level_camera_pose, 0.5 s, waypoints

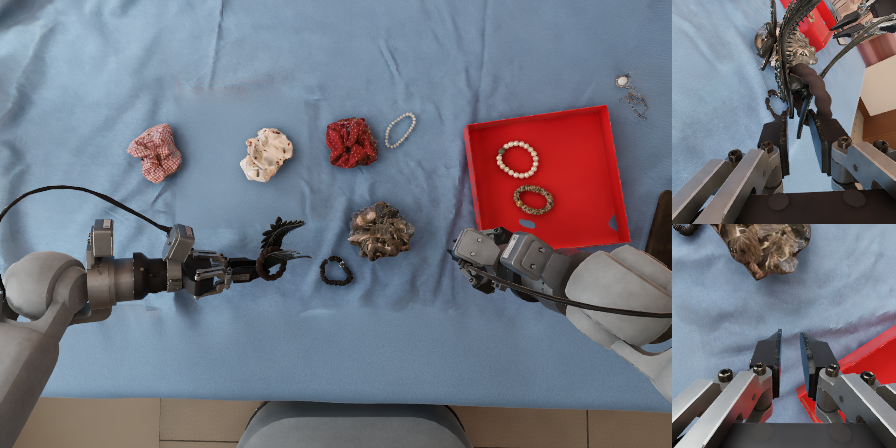R 158 758 3, -32 93 18, 45 -2 89, 17. L -151 752 -31, 90 44 4, 41 -78 -47, 16. Camera 855, -4 100 5, 100 4 0
R540690251468593518545498589017 L462688242590544504541422453016

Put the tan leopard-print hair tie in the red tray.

R505692235466593517543499590018 L462688242590544504541422453000
